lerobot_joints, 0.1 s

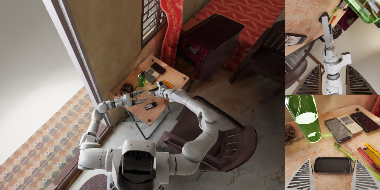R joints 16 -43 -89 -83 86 -31 -15, 690 -93 25, 56 32 -76, 49 -87 0, 118. L joints 35 21 13 -57 -172 60 46, 550 -4 154, 38 -93 0, 65 26 72, 68. Camera -123 -3 1322, 50 1 -86, 7 -100 3
{"right_j1.pos": 16.3, "right_j2.pos": -43.1, "right_j3.pos": -89.4, "right_j4.pos": -83.4, "right_j5.pos": 85.9, "right_j6.pos": -31.1, "right_j7.pos": -15.0, "right_grip.pos": 99, "left_j1.pos": 35.4, "left_j2.pos": 20.8, "left_j3.pos": 13.1, "left_j4.pos": -56.9, "left_j5.pos": -172.3, "left_j6.pos": 60.4, "left_j7.pos": 45.7, "left_grip.pos": 57}

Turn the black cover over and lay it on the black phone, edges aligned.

{"right_j1.pos": 15.8, "right_j2.pos": -42.8, "right_j3.pos": -89.7, "right_j4.pos": -82.7, "right_j5.pos": 85.3, "right_j6.pos": -30.5, "right_j7.pos": -14.6, "right_grip.pos": 100, "left_j1.pos": 35.4, "left_j2.pos": 20.8, "left_j3.pos": 13.1, "left_j4.pos": -56.9, "left_j5.pos": -172.3, "left_j6.pos": 60.4, "left_j7.pos": 45.7, "left_grip.pos": 57}
